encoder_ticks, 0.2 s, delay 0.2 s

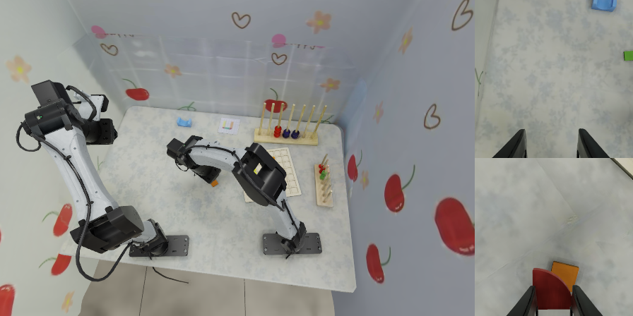R joints 56 117 89 -64 17 98, 254 52 68, 24 -19 -95, -66 -75 -1, 24. L joints 30 78 101 -85 14 26, 260 331 325, 51 1 -86, 1 -100 -1, 34. Camera -168 -46 914, 50 0 -87, -1 -100 -1
2680,3375,3059,1321,2246,3159,24,2384,2931,3193,1077,2206,2341,34

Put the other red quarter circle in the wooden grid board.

2595,3270,2950,1328,2214,3179,18,2384,2931,3193,1077,2206,2341,33
